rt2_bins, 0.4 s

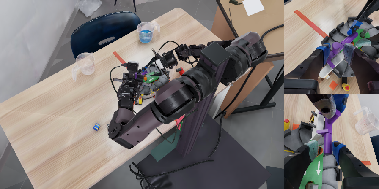R 326 14 119, 28 86 -42, 87 -4 49, 22. L 331 63 145, 59 -64 -50, -73 -68 2, 22. Camera -261 462 1105, 43 -31 -85, -59 -81 0

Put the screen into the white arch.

0 123 116 135 127 128 128 195 119 138 136 129 128 128 195
